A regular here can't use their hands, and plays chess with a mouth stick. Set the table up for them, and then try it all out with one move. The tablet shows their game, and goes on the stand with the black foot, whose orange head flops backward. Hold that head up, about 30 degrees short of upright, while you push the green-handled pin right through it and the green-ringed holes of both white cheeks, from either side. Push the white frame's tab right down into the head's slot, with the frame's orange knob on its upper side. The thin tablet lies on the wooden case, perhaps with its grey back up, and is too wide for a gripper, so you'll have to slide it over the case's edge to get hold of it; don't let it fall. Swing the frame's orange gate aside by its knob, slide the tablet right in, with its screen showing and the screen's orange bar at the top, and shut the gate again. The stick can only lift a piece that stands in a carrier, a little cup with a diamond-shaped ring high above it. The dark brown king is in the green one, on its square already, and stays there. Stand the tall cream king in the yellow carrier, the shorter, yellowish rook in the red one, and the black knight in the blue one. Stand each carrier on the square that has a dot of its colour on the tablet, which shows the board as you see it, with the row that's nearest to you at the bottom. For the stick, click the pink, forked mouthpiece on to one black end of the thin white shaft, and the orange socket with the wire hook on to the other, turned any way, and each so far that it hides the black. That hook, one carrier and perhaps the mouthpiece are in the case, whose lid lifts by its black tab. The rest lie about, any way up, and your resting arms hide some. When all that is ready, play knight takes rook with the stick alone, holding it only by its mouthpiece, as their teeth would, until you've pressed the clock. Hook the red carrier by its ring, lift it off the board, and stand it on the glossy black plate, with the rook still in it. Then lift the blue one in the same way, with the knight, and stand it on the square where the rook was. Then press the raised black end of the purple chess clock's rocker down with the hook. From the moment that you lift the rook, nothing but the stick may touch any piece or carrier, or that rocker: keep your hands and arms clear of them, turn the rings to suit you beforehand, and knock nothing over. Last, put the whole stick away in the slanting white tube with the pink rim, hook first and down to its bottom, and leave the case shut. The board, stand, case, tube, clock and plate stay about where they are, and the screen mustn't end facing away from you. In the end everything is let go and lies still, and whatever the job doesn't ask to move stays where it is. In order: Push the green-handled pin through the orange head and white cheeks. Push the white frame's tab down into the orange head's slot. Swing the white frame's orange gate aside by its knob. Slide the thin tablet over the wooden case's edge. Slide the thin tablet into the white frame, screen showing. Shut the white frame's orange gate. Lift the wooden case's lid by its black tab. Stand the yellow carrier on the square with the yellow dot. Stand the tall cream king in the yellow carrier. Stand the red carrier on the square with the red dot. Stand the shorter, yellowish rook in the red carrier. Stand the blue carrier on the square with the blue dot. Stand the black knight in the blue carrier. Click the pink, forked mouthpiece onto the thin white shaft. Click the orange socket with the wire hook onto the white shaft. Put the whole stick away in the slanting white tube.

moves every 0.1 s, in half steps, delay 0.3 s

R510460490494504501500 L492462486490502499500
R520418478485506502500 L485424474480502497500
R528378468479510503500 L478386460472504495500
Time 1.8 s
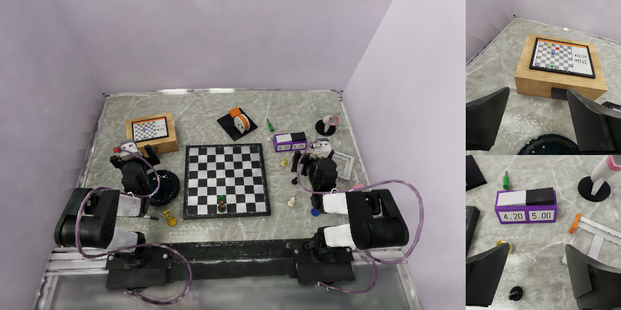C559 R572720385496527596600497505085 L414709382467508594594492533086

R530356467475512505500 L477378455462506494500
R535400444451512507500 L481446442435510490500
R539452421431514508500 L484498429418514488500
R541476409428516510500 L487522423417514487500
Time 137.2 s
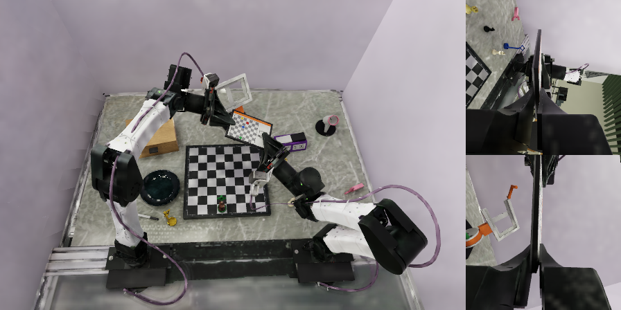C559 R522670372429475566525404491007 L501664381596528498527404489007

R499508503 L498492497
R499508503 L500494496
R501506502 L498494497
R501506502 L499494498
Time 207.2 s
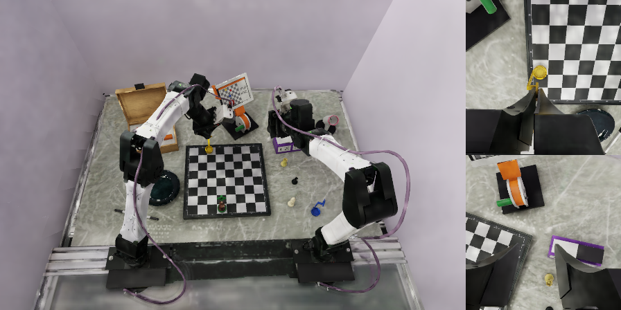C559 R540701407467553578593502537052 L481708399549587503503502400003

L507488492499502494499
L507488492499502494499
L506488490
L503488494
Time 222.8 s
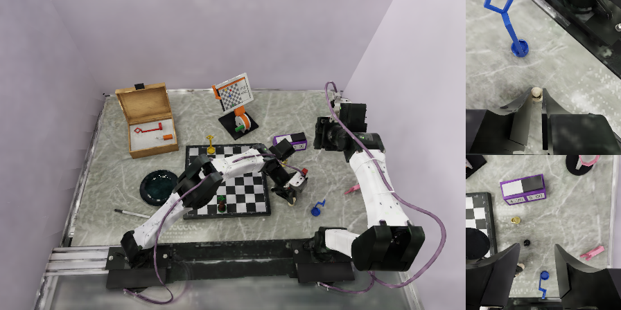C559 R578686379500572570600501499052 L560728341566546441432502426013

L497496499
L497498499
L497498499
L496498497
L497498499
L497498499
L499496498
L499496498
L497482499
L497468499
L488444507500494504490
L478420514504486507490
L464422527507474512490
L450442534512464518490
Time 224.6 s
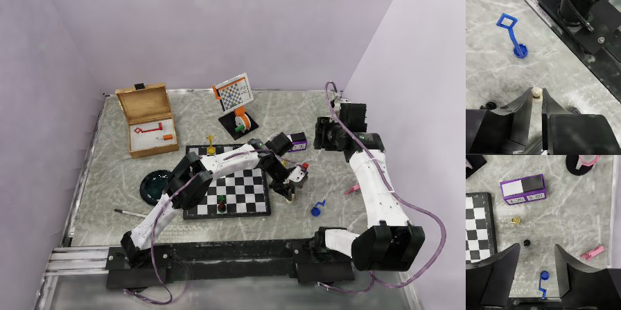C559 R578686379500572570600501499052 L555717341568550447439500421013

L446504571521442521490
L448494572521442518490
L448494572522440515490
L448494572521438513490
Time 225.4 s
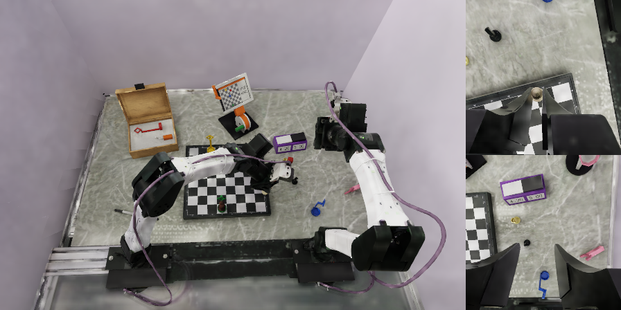C559 R578686379500572570600501499052 L536718349570570486481500402013

L447492573520434503490
L447490573521434500490
L447488573520434498490
L445486574521434497490
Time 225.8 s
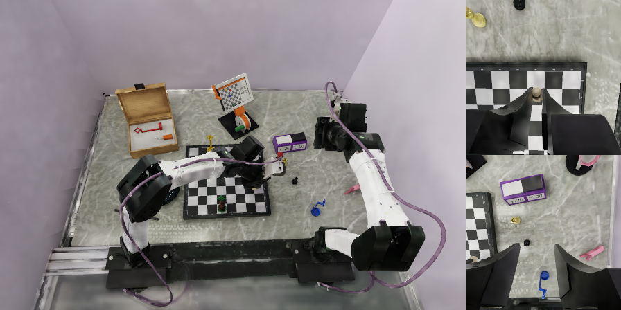C559 R578686379500572570600501499052 L527718354566574508506505400013

L445484574522434495490
L444484572522434495490
L444484572523434492490
L444484572522434490490
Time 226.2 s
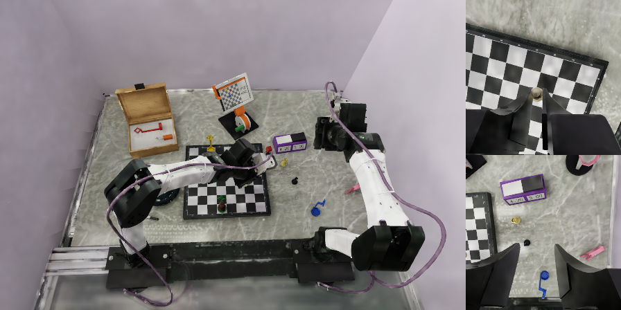C559 R578686379500572570600501499052 L518718359560575528532510406013

L441484571523434487490
L440482570524434486490
L440478570526434485490
L440476570527434483490
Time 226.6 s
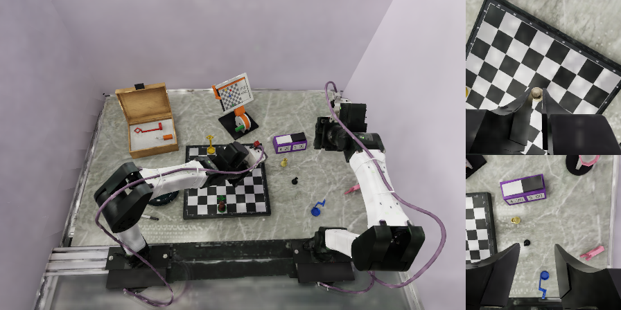C559 R578686379500572570600501499052 L510718364552572547554514417013

L440474570527434483490
L435476568526434481490
L436476565528434480490
L435476564530434479490
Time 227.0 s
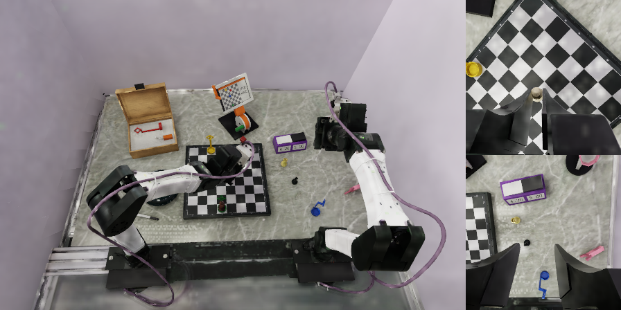C559 R578686379500572570600501499052 L502718368541566563574516435013

L434474562530434479490
L434472562531434478490
L431470561531434478490
L430472559533434477490
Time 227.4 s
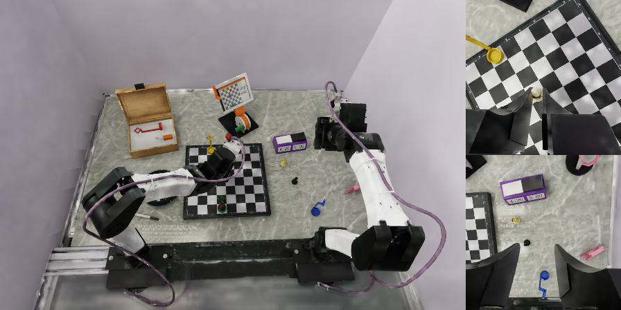C559 R578686379500572570600501499052 L494718373528558576589515456013

L435478564530440479490
L441486567527448483490
L449492565523456487490
L458504553517464493490
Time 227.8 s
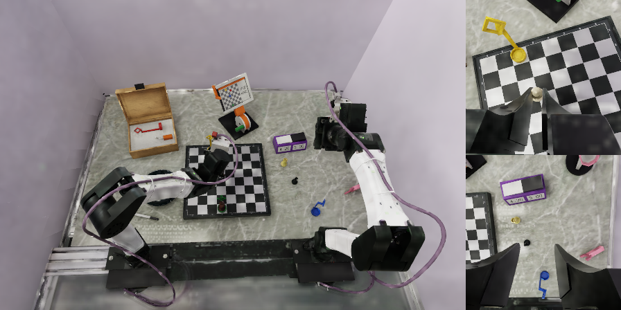C559 R578686379500572570600501499052 L487717377513549586598509480013

L469514543512474498490
L476514539509480500490
L477514538508484502490
L479514537506484503490
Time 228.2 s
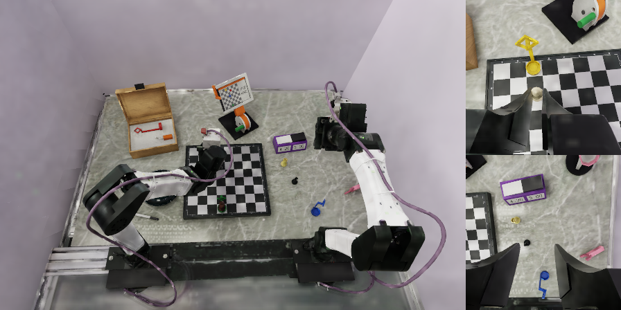C559 R578686379500572570600501499052 L482715384503542591600502495013

L484512537506486503490
L486510537506488503490
L489506538508488502490
L492500534508490502490
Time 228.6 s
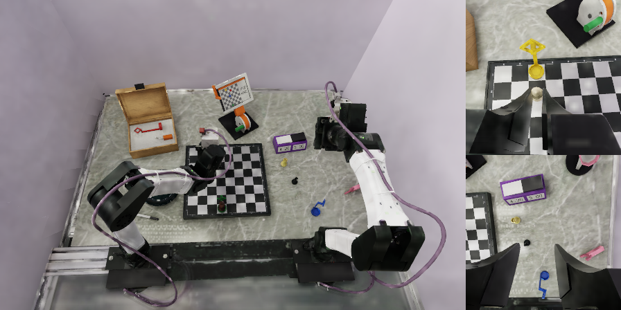C559 R578686379500572570600501499052 L481717386501541591600501498013

L494494531510490501490
L495492528508492502490
L495492528508492502490
L494494526506492503490
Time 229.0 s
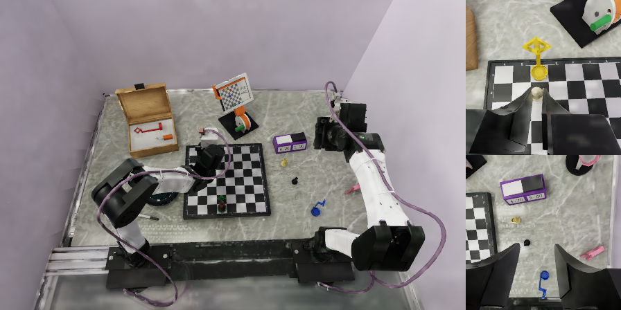C559 R578686379500572570600501499052 L480719388499542591600502500013

L494494526506492503490
L494494522506492503490
L493492516506492503490
L493492508505494502490
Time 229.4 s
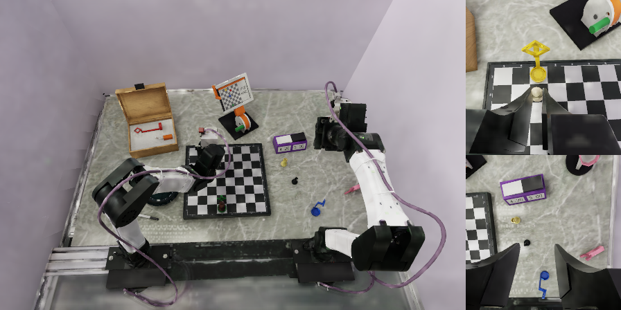C559 R578686379500572570600501499052 L480719389499541591600501500013

L496494505
L497498502
hold
hold
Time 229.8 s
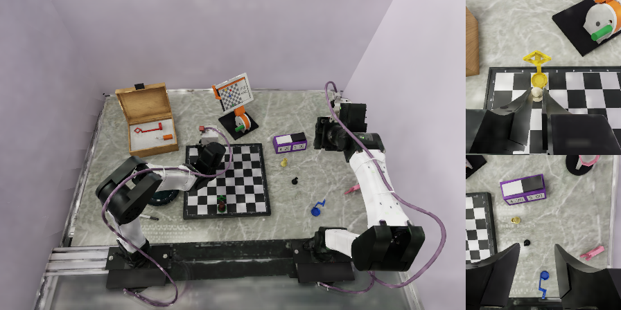C559 R578686379500572570600501499052 L479719391496538592600502503013

hold
hold
hold
L500502509
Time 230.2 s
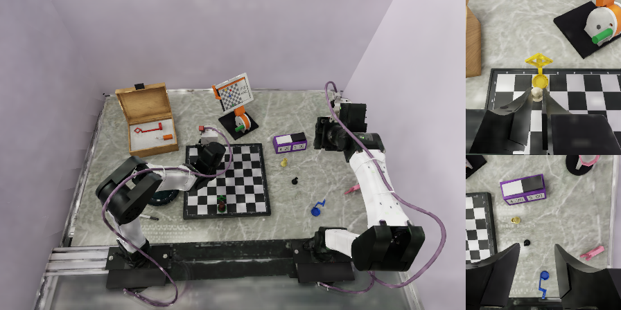C559 R578686379500572570600501499052 L479718391495538593600502504013

L501502518501500497490
L502502524
L505500522502502495490
L511498519502504495490
L512496518501504493490
L515496519501506493490
L515498519501506493490
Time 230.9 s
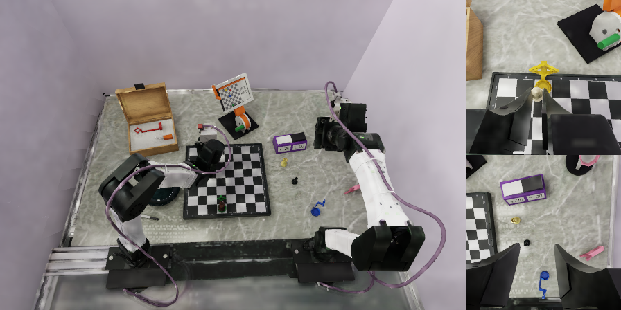C559 R578686379500572570600501499052 L478719394493537593600502507013

L514500513501506493490
L513500507500506496490
L514500501500506496490
L514498501500506496490
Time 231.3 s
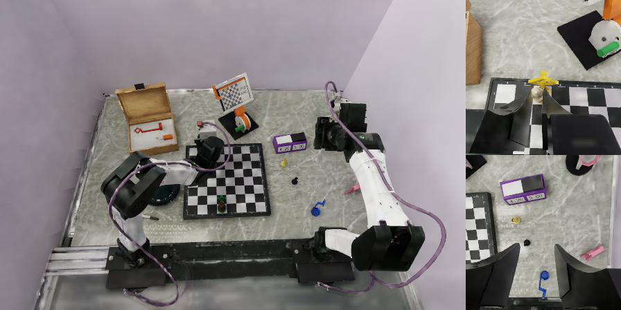C559 R578686379500572570600501499052 L478719397493536593600500508013

L514498501500506496490
L514498501500506496490
L512498500501506497490
L509500500
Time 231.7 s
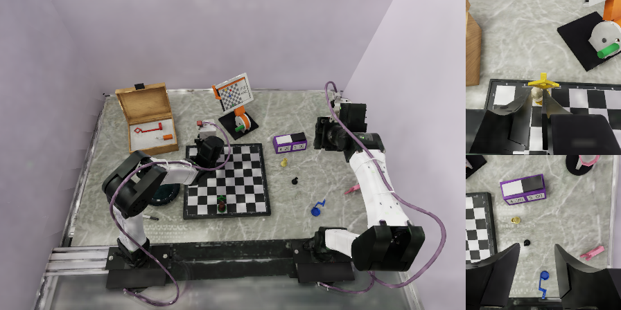C559 R578686379500572570600501499052 L478719398493536593600500508013

L506500499
hold
hold
hold
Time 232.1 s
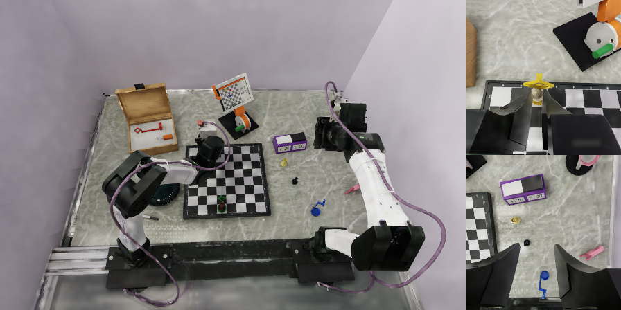C559 R578686379500572570600501499052 L479718398496536593600498505013

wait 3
L499508498497504499490
L502514499496508497490
L500520500494508497490
L497526502490506499490
L491524500491502500490
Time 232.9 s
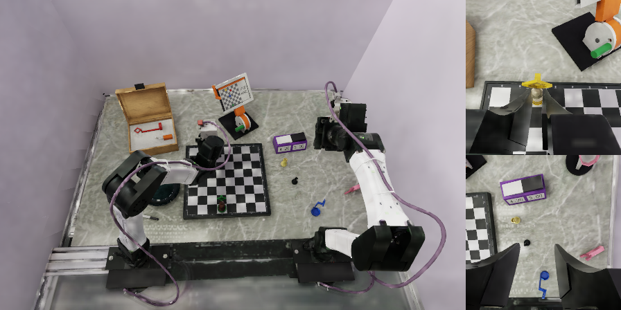C559 R578686379500572570600501499052 L480718398497536593600498504013

L491526500488500502490
L494524501487500501490
L494524501487500501490
L492524498487500501490
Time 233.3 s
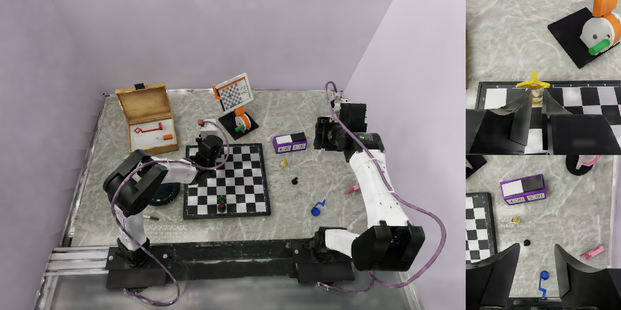C559 R578686379500572570600501499052 L480720399501538593600496501013

L490524494488498502490
L489524492488498502490
L489522492489498501490
L488524491489498501490
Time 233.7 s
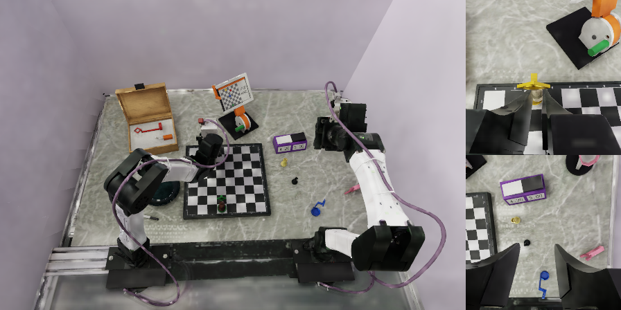C559 R578686379500572570600501499052 L481720400501539592600496500013

L488522491490498503490
L488522491490498503490
L490522490491500505490
L490522490492500507490
